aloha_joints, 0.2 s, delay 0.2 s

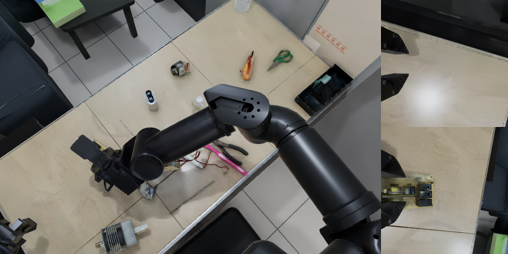R joints 95 -171 -73 -83 -126 12 -54, 533 113 34, 55 18 -82, 31 -95 0, 39. L joints -90 74 -89 -102 158 41 74, 443 361 132, 17 6 -98, 32 -95 0, 32. Camera 212 -8 904, 26 -19 -95, -59 -81 0
[-1.572, 1.297, -1.560, -1.781, 2.760, 0.714, 1.294, 0.31, 1.659, -2.982, -1.282, -1.440, -2.196, 0.207, -0.944, 0.38]

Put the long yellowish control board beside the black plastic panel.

[-1.572, 1.297, -1.560, -1.781, 2.760, 0.714, 1.293, 0.31, 1.661, -2.981, -1.286, -1.436, -2.197, 0.209, -0.948, 0.38]
